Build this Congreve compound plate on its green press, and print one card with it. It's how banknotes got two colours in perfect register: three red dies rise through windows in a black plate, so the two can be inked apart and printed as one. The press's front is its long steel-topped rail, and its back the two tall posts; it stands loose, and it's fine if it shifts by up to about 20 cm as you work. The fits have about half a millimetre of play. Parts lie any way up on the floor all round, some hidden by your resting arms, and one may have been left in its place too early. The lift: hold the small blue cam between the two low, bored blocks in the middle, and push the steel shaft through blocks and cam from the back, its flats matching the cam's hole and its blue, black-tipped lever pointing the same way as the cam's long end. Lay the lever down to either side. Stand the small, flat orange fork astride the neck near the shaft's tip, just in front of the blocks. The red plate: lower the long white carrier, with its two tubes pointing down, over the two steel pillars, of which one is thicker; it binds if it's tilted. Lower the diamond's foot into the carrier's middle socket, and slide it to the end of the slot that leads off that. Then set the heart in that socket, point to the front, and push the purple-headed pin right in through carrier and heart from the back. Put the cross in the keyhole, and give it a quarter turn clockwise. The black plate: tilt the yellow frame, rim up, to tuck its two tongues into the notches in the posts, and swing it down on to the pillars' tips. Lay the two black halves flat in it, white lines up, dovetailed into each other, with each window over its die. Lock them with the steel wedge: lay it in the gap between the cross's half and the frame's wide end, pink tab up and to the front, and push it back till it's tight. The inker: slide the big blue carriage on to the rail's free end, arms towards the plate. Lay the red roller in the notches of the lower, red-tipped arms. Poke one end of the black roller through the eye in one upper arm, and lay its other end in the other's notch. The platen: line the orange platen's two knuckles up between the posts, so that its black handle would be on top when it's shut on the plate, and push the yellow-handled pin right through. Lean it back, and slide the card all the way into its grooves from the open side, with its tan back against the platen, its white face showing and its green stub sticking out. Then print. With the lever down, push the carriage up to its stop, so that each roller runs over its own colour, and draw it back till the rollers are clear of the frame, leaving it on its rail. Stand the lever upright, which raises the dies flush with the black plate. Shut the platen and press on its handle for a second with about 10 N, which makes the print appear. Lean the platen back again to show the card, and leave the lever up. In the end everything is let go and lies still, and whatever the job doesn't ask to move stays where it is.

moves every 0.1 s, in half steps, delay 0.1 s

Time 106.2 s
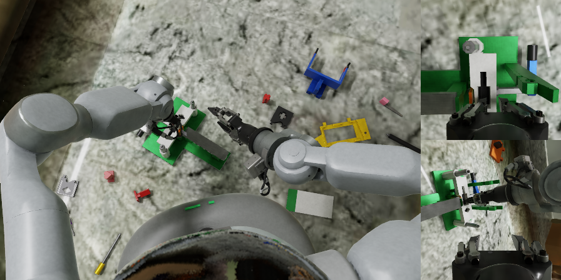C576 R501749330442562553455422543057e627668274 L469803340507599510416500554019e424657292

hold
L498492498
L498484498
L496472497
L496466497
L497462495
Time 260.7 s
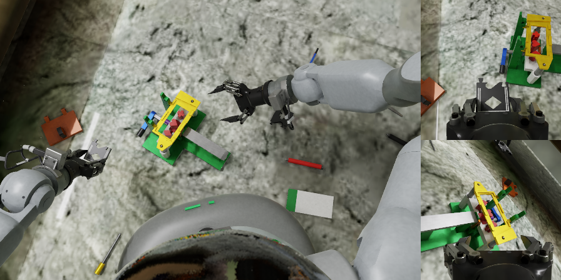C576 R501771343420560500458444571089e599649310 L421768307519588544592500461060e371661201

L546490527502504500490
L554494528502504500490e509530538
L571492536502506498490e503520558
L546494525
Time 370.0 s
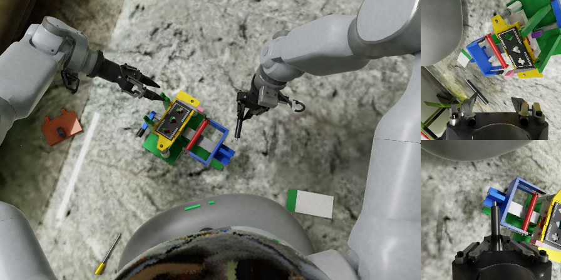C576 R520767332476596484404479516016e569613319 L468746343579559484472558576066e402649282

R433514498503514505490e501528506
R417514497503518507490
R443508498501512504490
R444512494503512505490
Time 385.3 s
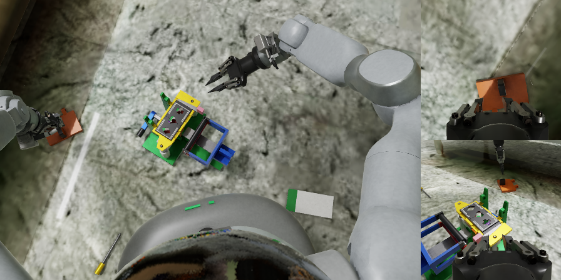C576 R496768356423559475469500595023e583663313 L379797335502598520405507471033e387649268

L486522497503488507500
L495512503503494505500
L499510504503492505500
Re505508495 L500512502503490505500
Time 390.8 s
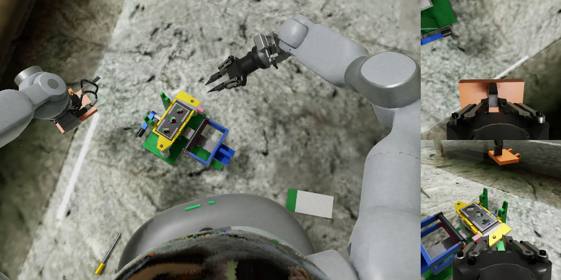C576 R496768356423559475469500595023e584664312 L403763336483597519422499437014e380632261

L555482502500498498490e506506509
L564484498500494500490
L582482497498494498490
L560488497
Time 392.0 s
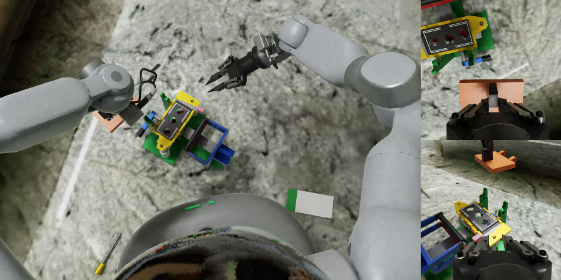C576 R496768356423559475469500595023e584664312 L438756336481597517430499428014e391635275

L553504498500496500490
L562510497500492502490
L584512495500494500490
L553508500
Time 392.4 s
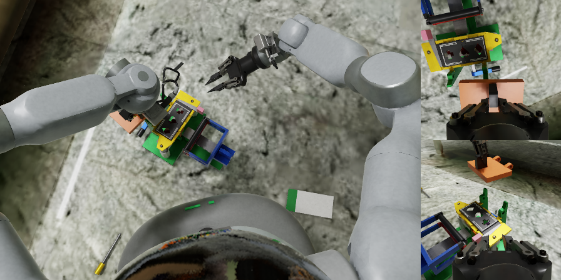C576 R496768356423559475469500595023e584664312 L450757335480597516434499425014e398638281

L549514497500496500490e529526518
L557522499500492500490e540534524
L578526496498492498490
L549516499500494500490
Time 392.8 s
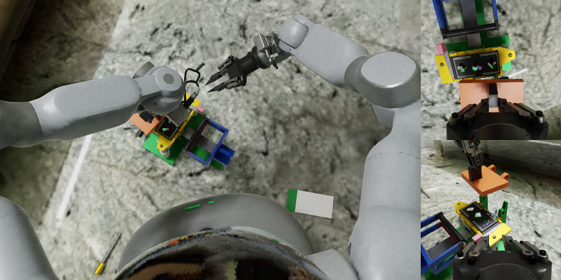C576 R496768356423559475469500595023e584664312 L462760335479597516437499423014e406643286

L539524499500492500490
L537534499500490500490
L542536496500492500490
L531526500
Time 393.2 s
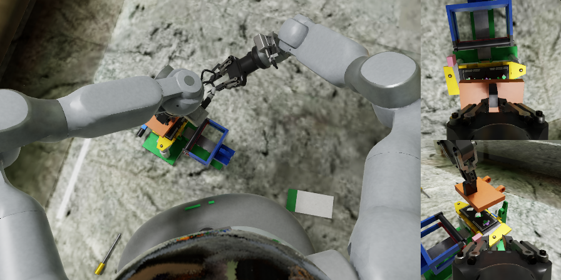C576 R496768356423559475469500595023e584664312 L470765335478597514441499419014e413649289

L522518500500496500490
L514518501
L510518500500496500490e509528498
L508518500e505528495
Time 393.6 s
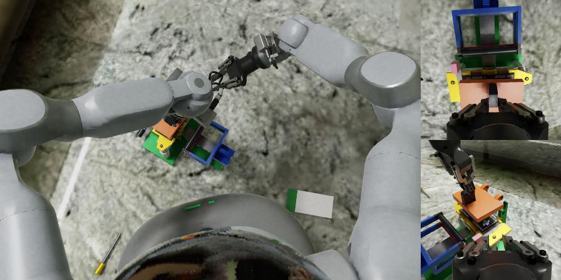C576 R496768356423559475469500595023e584664312 L473769335478596514444499417014e418652291

L509518498500496498490
L508516500
L508516500500496500490
L510514500
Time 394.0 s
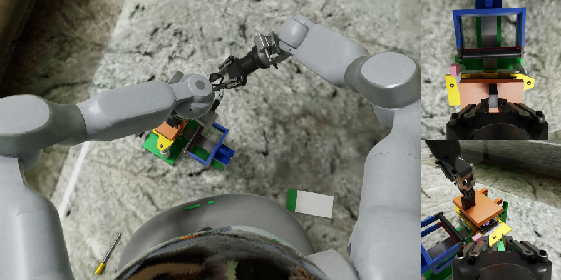C576 R496768356423559475469500595023e584664312 L474772335478596514446499416014e418656290

L508508500
L504504499
L504502499
L504502499
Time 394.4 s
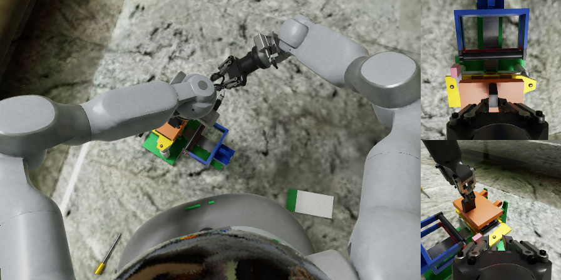C576 R496768356423559475469500595023e584664312 L474773335477596513446499416014e420657290

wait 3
L502502498
L503504496498500498490
L500506498
L498506500
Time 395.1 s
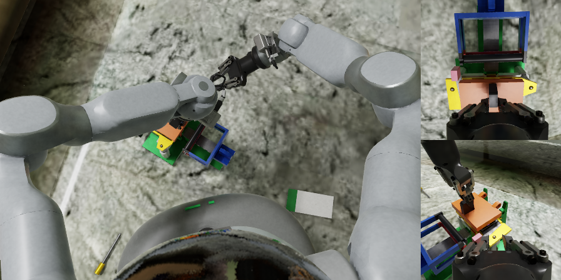C576 R496768356423559475469500595023e584664312 L475774335478597513446499416014e420658290

L496508501
L498508502
L498508502e498518491
L498508502e498520491
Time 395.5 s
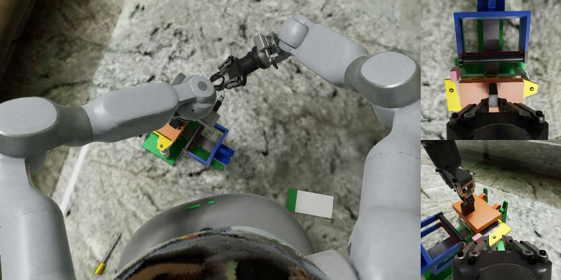C576 R496768356423559475469500595023e584664312 L475775335478597513446499416014e420659289

L498508500
L493506503
L491508504
L491508504
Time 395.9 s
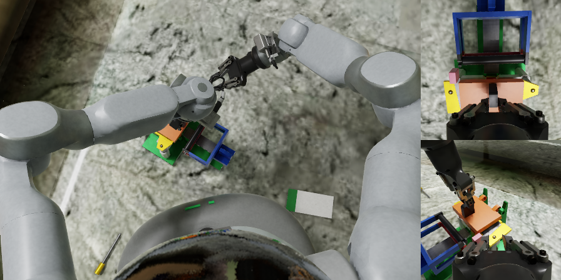C576 R496768356423559475469500595023e584664312 L475777335478597513446499416014e420662288

L493508503
L495508503
L496510501e500520492
L498510502e500522492
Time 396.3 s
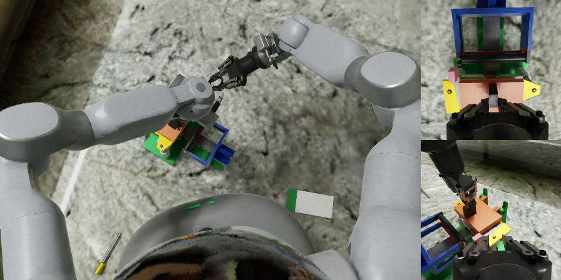C576 R496768356423559475469500595023e584664312 L474779335478597513446499416014e420663288

L500506500
hold
L496502501
hold
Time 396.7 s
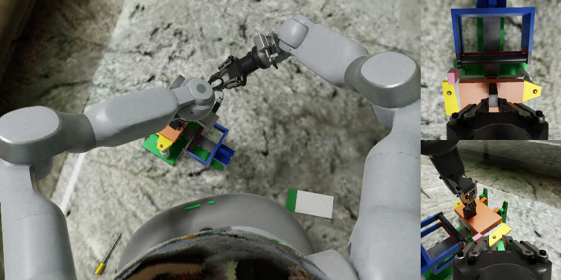C576 R496768356423559475469500595023e584664312 L475780335478597513447499415014e420665287

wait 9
L496502501
L496502501502500502490
L496502501
L496500501
hold
hold
L500500500
hold
L500500500500500500514
L500500500500500500508
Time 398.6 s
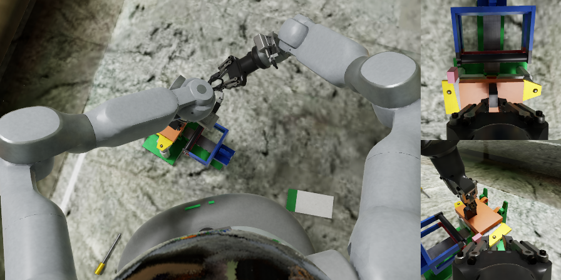C576 R496768356423559475469500595023e584664312 L474780335478597513447499415014e420665287

L500500500500500500507
hold
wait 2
L502492498
L502484498
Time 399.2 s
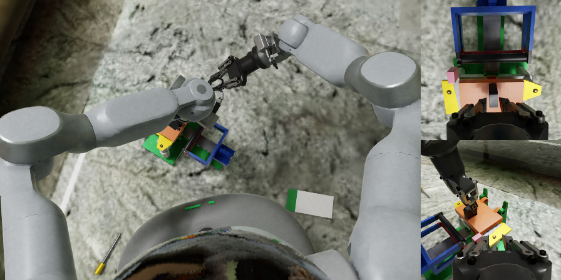C576 R496768356423559475469500595023e584664312 L474780335478597513447499415021e420665287

L505474497
L505468497
L509462496
L509460496
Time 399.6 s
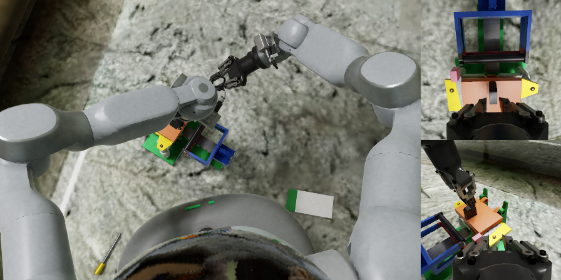C576 R496768356423559475469500595023e585663312 L475775335478597513447499416021e419662288

R512490490500514500500 L503464484490498488500
R522482480500528498500 L497470475482494474500
R520490447498530498500 L483480470483490472500
R502502423498528498500 L485490463485490473500
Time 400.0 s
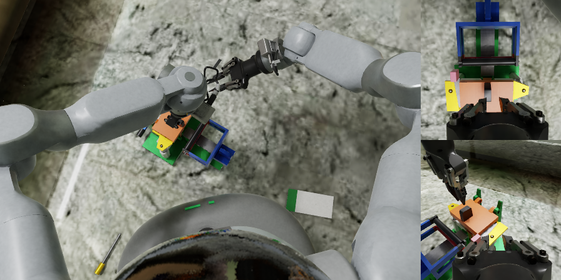C576 R498766356421561487483499598023e594660309 L476768331488599505449498414021e412660285

R492506425496518499500e564494463 L491498464488494479500
R487506428498516502500e549504466 L485498469489492482500
R479508437500522502500 L487500463490490480500
R478510423498518502500 L477502461490488480500
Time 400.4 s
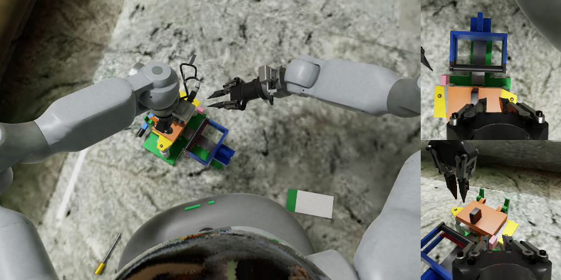C576 R496768344421561500499498600023e606658303 L473768324504600496454498411021e401661277

R478514421498518502500 L480504454490488480500
R477516427498522502500 L479504451490488478500
R477518427498520502500 L476506453490488480500
R481512439497522504500 L473508450490484480500
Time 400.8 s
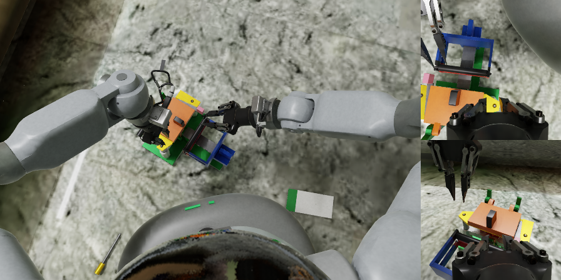C576 R492771331421561513515498599023e611660298 L468769315519598489461497408021e391663266

R484510454499526504500 L472510442490482478500
R488506465499520504500 L472510452491486484500
R492500480498508502500 L474508454493484484500
R496496497 L475508449493480480500
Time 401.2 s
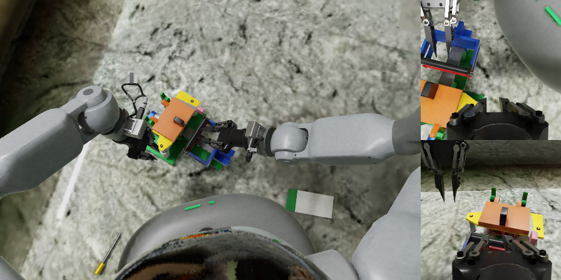C576 R489773323423559524529499596023e612665295 L463770306533593486472496404021e382664253

R498496502 L467514447492482486500
L473512448492484486505
L473510448493480484505
L465516447492480488500
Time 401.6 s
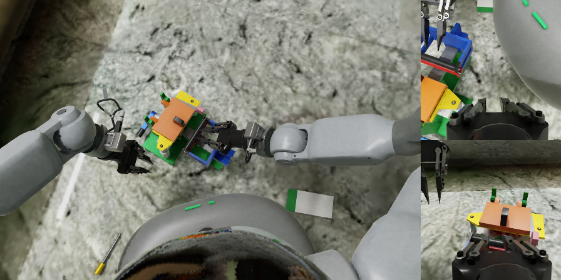C576 R489773323423559524530500596023e612665295 L457773296545588487484494402024e376664241

L471514448494480489500
L472512444494478489500
L466516443494478491500
L470516443496478491500
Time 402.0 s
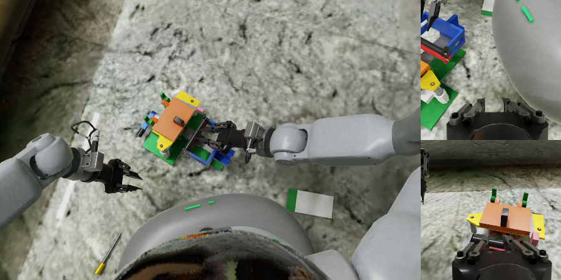C576 R489773323423559524530500596023e612665295 L451776285554584491499490401026e371661228

L466518441496476491500
L465518438493478493500
L467520439493476495506e492482444
L464520440494474497506e492480444
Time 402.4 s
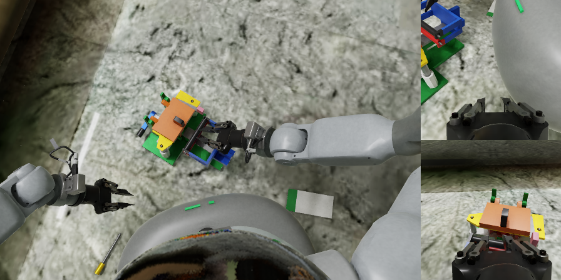C576 R489773323423559524530500596023e612665295 L444779274560580498515486402026e368656217

L464520440496476497500
L468518443496476497500
L467522439496476499500
L465524435496476501500
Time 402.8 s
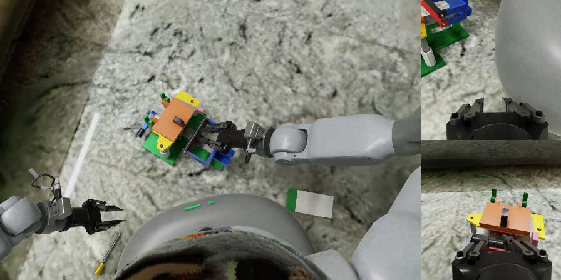C576 R489773323423559524530500596023e612665295 L437784263561579507532484407031e367652208

L465522436496476501500
L465524436496476501500
L463524438495476503500
L461526436495474505500
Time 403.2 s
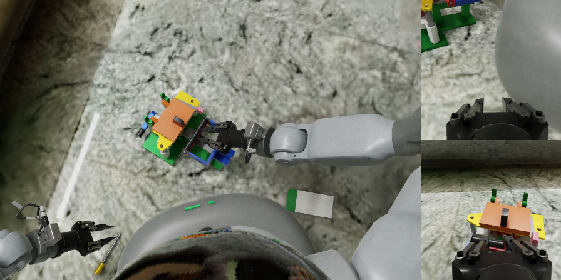C576 R489773323423559524530500596023e612665295 L430788252558580516548482414031e367647203

L461528438497474507500
L465528436497476507500
L465528438498478510500
L463530438498478512500
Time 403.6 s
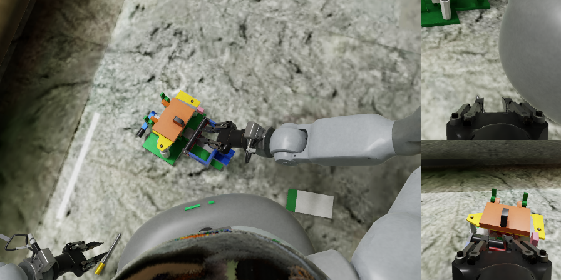C576 R489773323423559524530500596023e612665295 L422794240550583525564484424031e367645201

L466528441496478509500
L470530445498478512500
L474530454500480512500
L483526458498484510500
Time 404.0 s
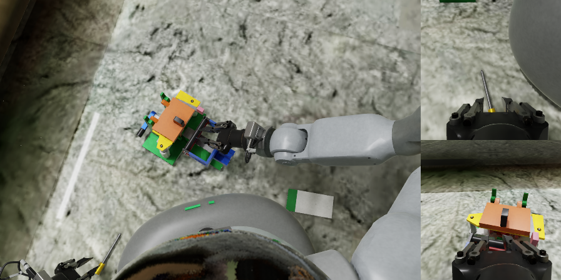C576 R489773323423559524530500596023e612665295 L415800230538587531576490436031e367646200

L484520468499488508500
L490520478499490508500
L495520485499490508500
L498518487499490506500
